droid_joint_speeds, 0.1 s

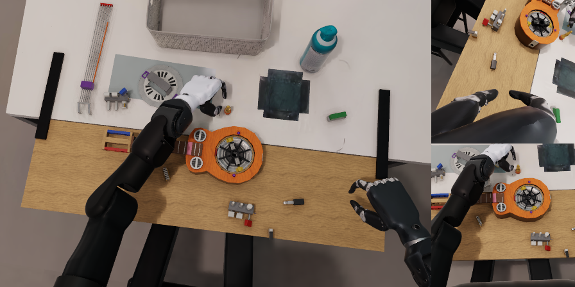R joints -17 -80 18 -11 1 -6 18, 395 -332 173, 6 53 -85, 91 31 26, 16, tips -16 98 166, -15 140 176, -33 104 137, -39 104 115, -53 104 115. L joints -64 5 -35 54 28 14 -23, 613 -10 57, -19 -68 -71, 96 -27 1, 24, tips 42 109 147, 41 161 145, 50 116 106, 63 116 91, 86 113 82. Camera 297 -33 1038, 20 3 -98, 14 -99 0

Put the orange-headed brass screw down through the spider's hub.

[0.00, 0.00, 0.00, 0.00, 0.00, 0.00, 0.00, 0.69, 0.000, 0.000, 0.000, 0.000, 0.000, 0.000, 0.000, 0.000, 0.000, 0.000, 0.000, 0.000, 0.000, 0.000, 0.000, 0.07, -0.07, -0.02, -0.11, 0.04, 0.26, 0.10, 0.53, 0.000, 0.000, 0.000, 0.000, 0.000, 0.000, 0.000, 0.000, 0.000, 0.000, 0.000, 0.000, 0.000, 0.000, 0.000]
